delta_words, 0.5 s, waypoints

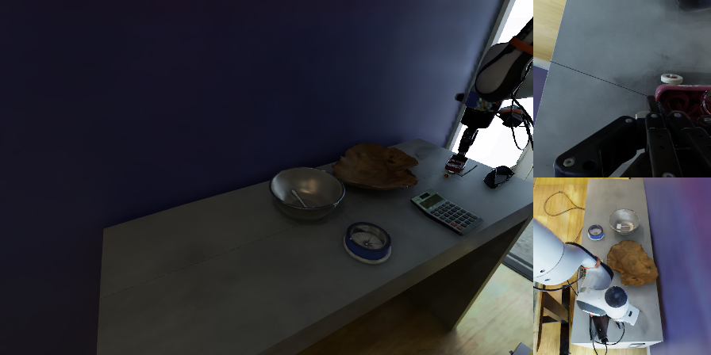R 651 418 779, 0 100 0, -67 0 -74, 4. Camera 458, -1 53 85, 100 1 0

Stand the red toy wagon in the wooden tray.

R left 10 up 59 near 4 tipaway 0 close 4
